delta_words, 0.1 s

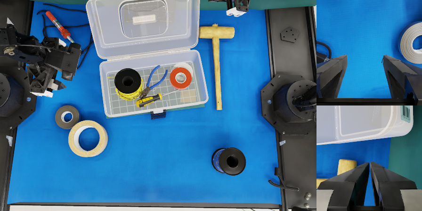R 183 610 439, -51 85 10, -12 -19 97, 0. L -240 678 214, 24 97 -6, -16 -3 -99, 41. Camera 793, 4 98 20, 100 -5 0

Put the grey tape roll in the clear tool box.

R right 0 L left 5 down 11 near 26 tipaway 2 cw 3 tipleft 2 open 1
